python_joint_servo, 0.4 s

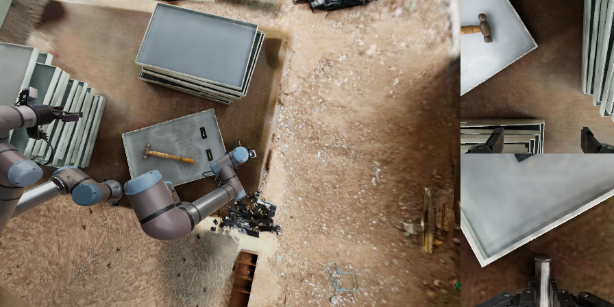R joints 44 -77 127 -140 -89 42, 412 -470 18, 1 0 -100, 100 6 1, 18. L joints 71 -125 112 -102 -82 -15, 376 295 410, 45 -1 -89, 2 100 0, 88. Camera 283 -453 1211, 13 4 -99, 28 -96 0
right.servo_j([0.768, -1.345, 2.208, -2.436, -1.560, 0.727])
right.gripper.move(0.018)
left.servo_j([1.242, -2.187, 1.949, -1.774, -1.431, -0.261])
left.gripper.move(0.088)

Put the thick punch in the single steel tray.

right.servo_j([0.767, -1.407, 2.181, -2.342, -1.558, 0.725])
right.gripper.move(0.000)
